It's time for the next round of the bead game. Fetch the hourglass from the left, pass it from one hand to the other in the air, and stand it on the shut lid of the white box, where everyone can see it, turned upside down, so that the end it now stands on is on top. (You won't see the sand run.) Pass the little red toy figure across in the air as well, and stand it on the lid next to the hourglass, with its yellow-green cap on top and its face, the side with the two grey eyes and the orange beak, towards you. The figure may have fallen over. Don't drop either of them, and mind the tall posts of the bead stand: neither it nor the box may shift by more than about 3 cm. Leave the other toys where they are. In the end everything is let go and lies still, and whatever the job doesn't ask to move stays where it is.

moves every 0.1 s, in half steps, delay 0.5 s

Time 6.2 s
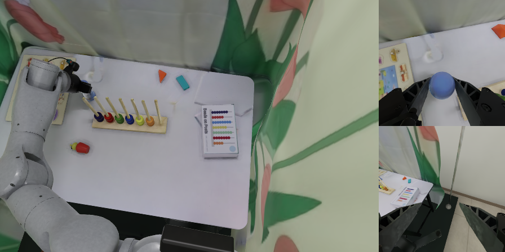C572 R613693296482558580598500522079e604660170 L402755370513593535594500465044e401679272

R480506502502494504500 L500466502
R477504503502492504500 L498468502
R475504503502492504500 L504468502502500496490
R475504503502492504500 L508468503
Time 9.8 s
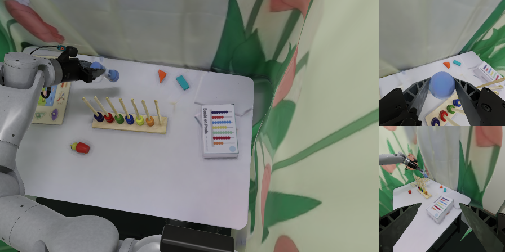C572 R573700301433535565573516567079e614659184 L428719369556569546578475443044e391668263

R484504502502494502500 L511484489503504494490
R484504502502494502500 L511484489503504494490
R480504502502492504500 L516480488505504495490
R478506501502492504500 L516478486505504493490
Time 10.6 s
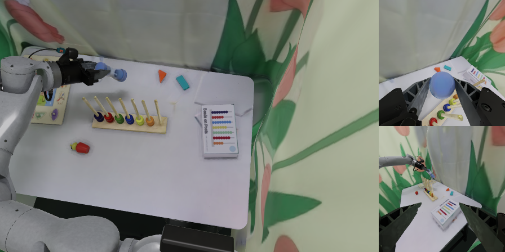C572 R565701302424529559564517575079e617657191 L435711365566560546572470437044e388665258

R480506502500492502500 L512482487503504494490
R480506502500492502500 L514484484503504494490
R478506501502492504500 L518482482505504493490
R476508501502490504500 L517484480505504493490
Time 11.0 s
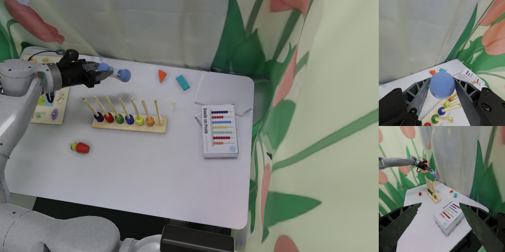C572 R561702302421526555560517578079e618656195 L438707363570555546568468434044e387663256

R476508501502490504500 L516484482503504492490
R475506503502492504500 L516486482503504492490
R476508501502492504500 L519484480505504493490
R476508501502490504500 L517486478503504492490
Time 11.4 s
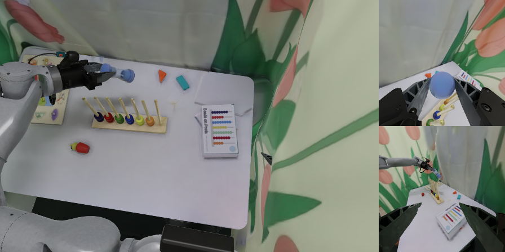C572 R556702303417523551555518582079e620655201 L442703359574549545564467431044e386661254

R482506500500494502500 L512492485
R482506502502494502500 L512496485502504496490
R478506501502492504500 L517492480505506493490
R474508501502490504500 L519494476503506490490
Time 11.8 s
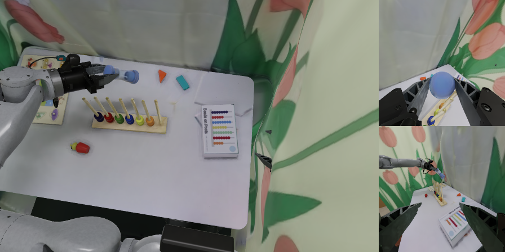C572 R551703303413519546549518585079e621654207 L446700356578543545560465428044e385658252

R472508501502490504500 L519494476503504492490
R472508501502490504500 L519494476503504492490
R474508501502490504500 L517494476503506492490
R478508501502492504500 L515496478503506492490
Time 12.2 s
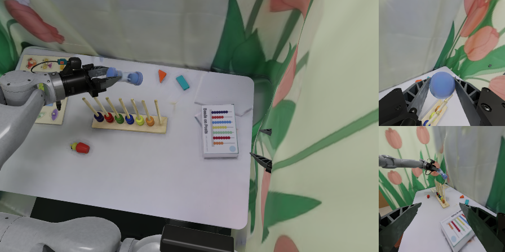C572 R547704304411516542545518588079e621653213 L449698353581538544556465425044e384656250

R478508501502492504500 L517498478503504492490
R474506501502490504500 L517500476503504492490
R471506503502490504500 L519500474505506491490
R471506503502490504500 L519500474505506491490
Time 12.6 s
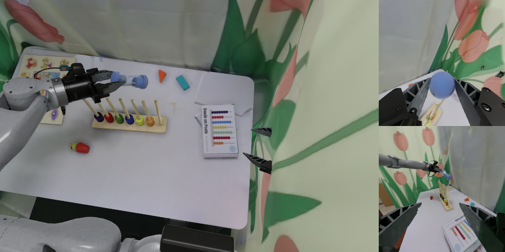C572 R542705304408512537538517591079e621653220 L453696349585532542551464422044e384653249

R474508501502490504500 L519502474503504492490
R473506503503490504500 L517500474503504492490
R477506503502492502500 L515500478503504492490
R476506501502492502500 L515502478503504492490
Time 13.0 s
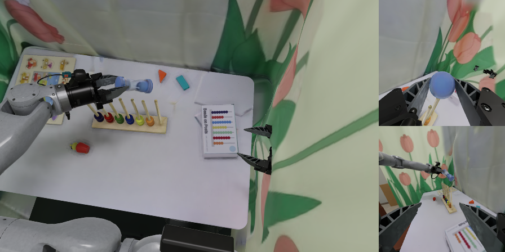C572 R538706305406509532533517593079e620653226 L456695345588526540547463420044e384652248

R476504501502490504500 L517504476503506492490
R474506501502490504500 L517506474503506492490
R473506503503490504500 L517504476503504490490
R473506503503490504500 L519504474503504490490
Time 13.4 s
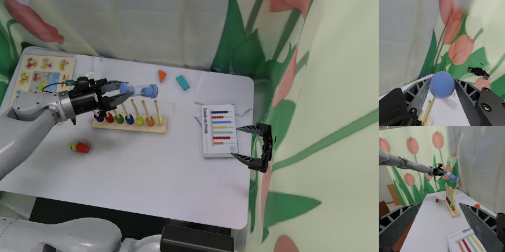C572 R533707305403506525526516595079e619654234 L460695340591518538542464416044e384650247

R473506503502492504500 L519506474503506490490
R476506501502492504500 L519506476503506490490
R476506501502492504500 L517506476503504492490
R475506503502492504500 L517508474503504492490
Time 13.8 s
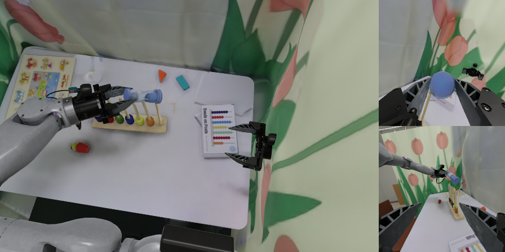C572 R528707306402503519519515597079e617655240 L463696335593512535537465414044e384651247

R473504503503490504500 L517508474503506490490
R473506503503490504500 L519508476503506490490
R475506503502492504500 L517510476503504492490
R476506501502492504500 L517510474503504492490
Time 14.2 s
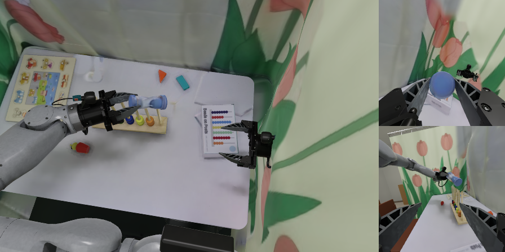C572 R523708306401499514513514598079e614658246 L466696330595505532531465412044e384652248

R476504501503490504500 L517510472503506490490
R482504502502494504500 L512506481503504494490
R482502502502496502500 L512508485503502494490
R480502500502496502500 L514508482503504492490
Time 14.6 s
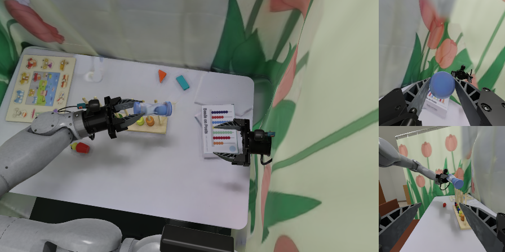C572 R519709307400496507507512599079e611660252 L469698326596498529526467410044e384654248

R476502501502494502500 L517512474503506492490
R476504501502494502500 L515512476503504492490
R476502501502494504500 L515512476503504492490
R476502501502494504500 L515512476503504492490
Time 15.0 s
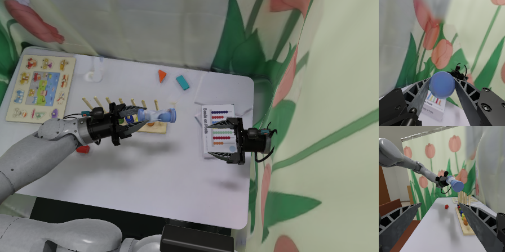C572 R515710307400493502502511599079e608663256 L472699321596492526522468408044e384657249

R476502501502494502500 L515512478503504492490
R480502502 L512512481503504494490
R480500500e494514503 L510510481503504494490
R480498500e496514502 L510510481503504492490
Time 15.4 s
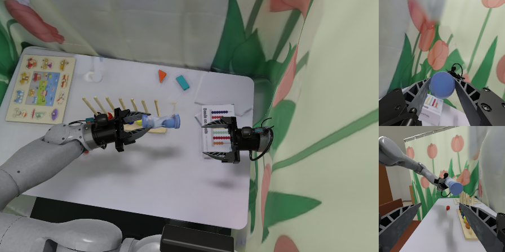C572 R510710307400492499498510600079e605664259 L475701317597487522518470406044e385660249

R480496498 L513512479503504492490
R482498498500498502500 L512512483503502494490
R482498496 L510510485501502494490
R484500498 L508508485
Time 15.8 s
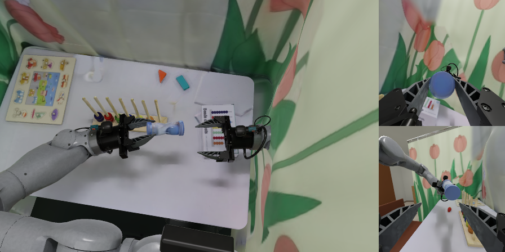C572 R506710307401491495495509599079e602666262 L478703313596481519513472405044e385664250

R486500498 L508506487500502496490
R486498498 L507504489502502496490e503520492
R486498498 L505504495e503516492
R486498496
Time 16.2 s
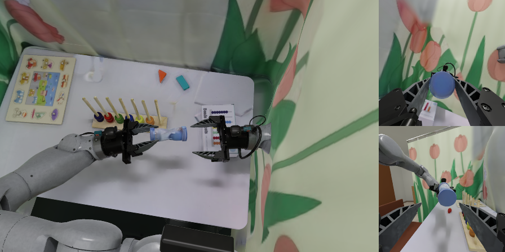C572 R503710307401490495494509599079e602667262 L480705309596477516510474404044e386668250

R488498497
R488498499
R488498499
R488498497
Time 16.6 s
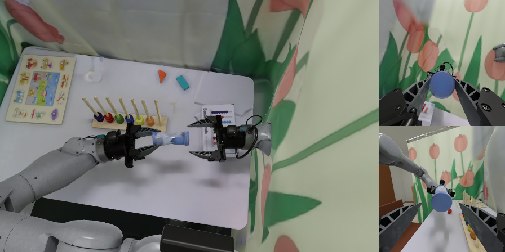C572 R500710307401490495494509599079e601668263 L482706306595474515508475404044e387671250

R490498497
R490500499
R488500499
R488500499
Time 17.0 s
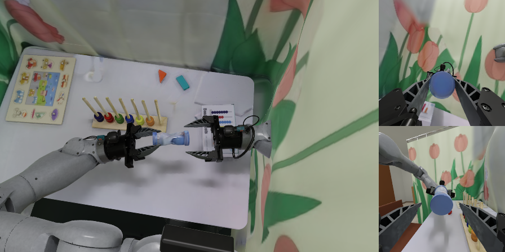C572 R498710307401490495494509599079e600668264 L482707306595474515508474404044e387672249

R488500497
R488498497
R492498497e500508496
Re502508496
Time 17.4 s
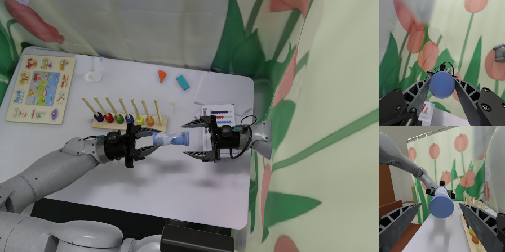C572 R496709307401490495494509599079e599668264 L482707306595474515508475404044e387672249

hold
hold
hold
hold
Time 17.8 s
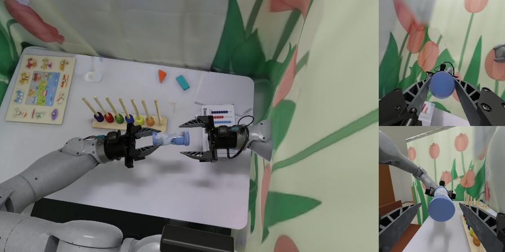C572 R494709307401490495494509599079e599668265 L482707306595474515508475404044e387672249

R500500504500500500488
R499498508500500500488
R499500508500500500460
R500500504500500500460
R500500502500500500460
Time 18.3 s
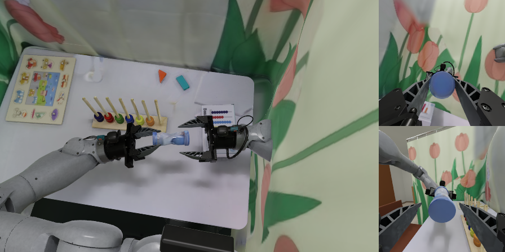C572 R494709307401490495494509599079e599669265 L482707306595474515508474404044e387672249

R500500502500500500460
R500500500500500500460
R500500500500500500460
L500500498500500500523
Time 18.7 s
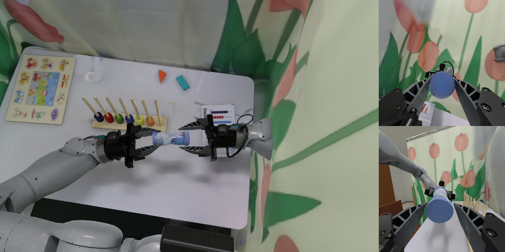C572 R494709308401490495494509599049e598669265 L482707307595474515508474404044e387672249

L500500498500500500523
L500500500500500500520
hold
hold
